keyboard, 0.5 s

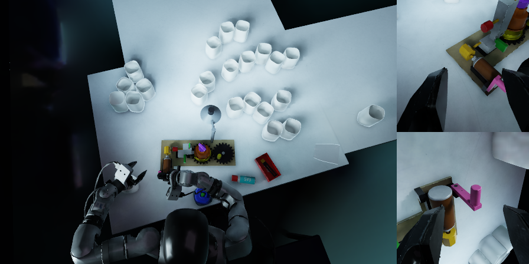R -146 1046 167, -60 78 17, -80 -61 0, 54. L -239 978 190, 55 47 69, 79 -1 -62, 51. Camera 1150, 0 94 33, 100 0 0

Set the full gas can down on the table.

R> d96 f16 w26 k12 e28 l6 z2 L> d68 f1 w30 i8 e14 l8
